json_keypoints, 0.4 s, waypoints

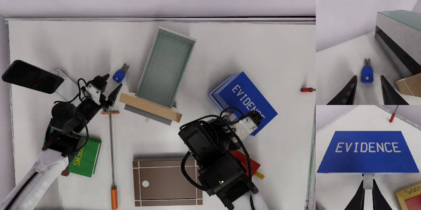R 447 -196 81, 43 -49 -75, -75 -66 0, 16. L 567 172 42, 72 -54 -43, -60 -80 -1, 50. Camera 537 8 599, -8 2 -100, 0 -100 -2
{"right": {"points": [395.6, -136.7, 171.8, 460.9, -184.2, 81.3, 433.7, -207.9, 81.3]}, "left": {"points": [480.5, 236.6, 93.7, 546.5, 144.2, 41.4, 588.4, 200.2, 42.1]}}

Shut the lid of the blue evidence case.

{"right": {"points": [394.7, -136.1, 167.5, 459.1, -184.0, 76.7, 433.8, -206.2, 76.7]}, "left": {"points": [480.6, 236.7, 93.8, 546.4, 144.0, 41.6, 588.7, 200.3, 42.3]}}
